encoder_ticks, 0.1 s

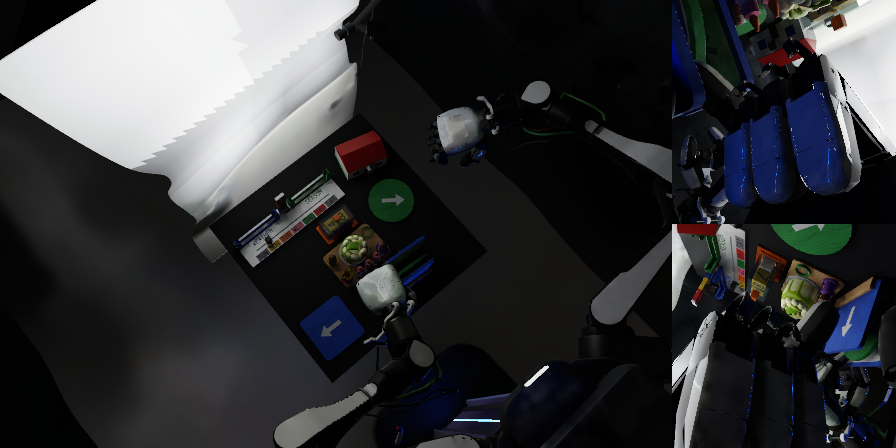R joints -16 -39 81 -97 56 27, 408 -290 159, -43 44 -79, -71 -70 0, 25, tips 40 97 67, 43 46 72, 23 74 5, 38 72 -9, 49 71 -26. L joints 37 -70 25 111 72 -65, 294 -12 102, -6 -78 -63, 99 -10 4, 6, tips 34 -88 71, 34 -55 72, 17 -76 7, 31 -76 -4, 42 -79 -24. Camera 215 248 1392, 21 -19 -96, -68 -74 0
1867,1599,2972,944,2681,2351,25,40,97,67,43,46,72,23,74,5,38,72,-9,49,71,-26,2464,1252,2330,3313,2863,1308,6,34,-88,71,34,-55,72,17,-76,7,31,-76,-4,42,-79,-24

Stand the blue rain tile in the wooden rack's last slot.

1868,1599,2972,950,2683,2352,30,40,96,67,43,46,72,23,74,5,38,72,-9,49,71,-26,2460,1250,2332,3303,2861,1315,15,34,-90,71,34,-54,72,17,-76,7,31,-76,-4,42,-79,-24
